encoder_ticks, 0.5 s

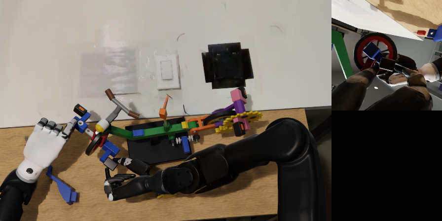R joints -88 -21 108 -12 -112 4 5, 386 120 130, 75 58 -31, -66 69 -31, 22, tips 15 89 169, 14 128 188, 6 91 124, -8 97 116, -31 110 118. L joints -29 43 -36 19 62 -8 53, 498 201 142, 73 -58 -37, 17 -37 91, 21, tips -12 98 162, -12 144 169, -3 110 116, 11 112 111, 35 114 109. Camera 139 15 1118, 35 -4 -94, -12 -99 0
1045,1806,3273,1908,772,2097,2108,22,15,89,169,14,128,188,6,91,124,-8,97,116,-31,110,118,1715,2542,1635,2259,2751,1956,2655,21,-12,98,162,-12,144,169,-3,110,116,11,112,111,35,114,109

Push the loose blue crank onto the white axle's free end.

1048,1807,3271,1902,772,2094,2121,0,15,89,169,14,128,188,6,91,124,-8,97,116,-31,110,118,1719,2546,1633,2245,2751,1960,2644,0,-12,98,163,-12,144,169,-3,110,116,11,112,111,35,114,109
